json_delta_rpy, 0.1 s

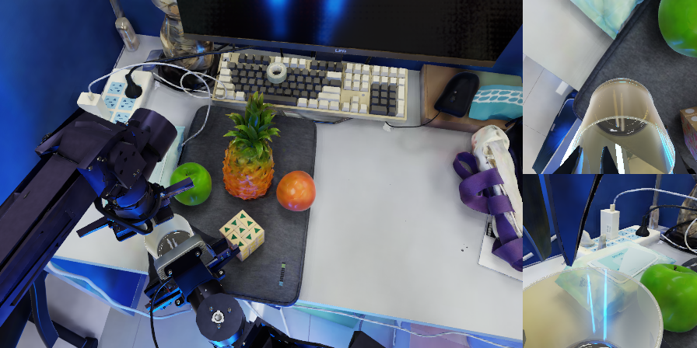R 357 134 104, 81 58 -11, 59 -81 1, 76. L 371 165 161, 6 7 -100, 49 -87 -3, 13. Camera 139 -18 764, 47 0 -88, 1 -100 0

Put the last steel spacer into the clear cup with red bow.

{"right": {"position": {"x": 0.4, "y": -0.1, "z": 0.0}, "grip": 0.39}, "left": {"position": {"x": 6.2, "y": 7.5, "z": -1.2}, "rotation": {"roll": 0.9, "pitch": -1.4, "yaw": 1.2}}}
